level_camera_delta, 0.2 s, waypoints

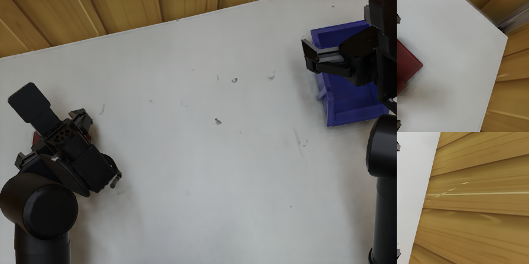R 207 732 309, -40 59 70, 87 1 49, 107. L -278 895 161, -50 80 32, 70 17 69, 107. Camera 954, 0 98 19, 100 0 0

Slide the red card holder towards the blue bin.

L502513499496495502500
